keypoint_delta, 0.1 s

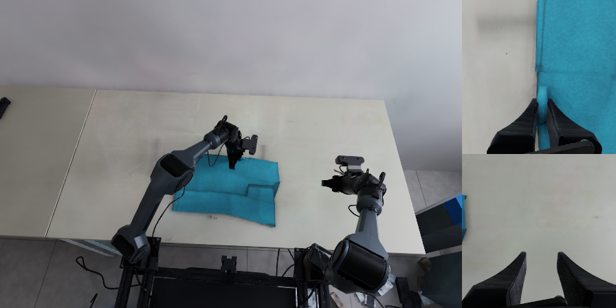R 387 901 361, 2 91 41, 100 1 -6, 37. L 37 1024 529, 21 98 4, -16 8 -98, 11. Camera 1044, 1 88 47, 100 -1 0

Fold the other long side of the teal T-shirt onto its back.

R500500500495500500504500500 L500499500502499512498501489
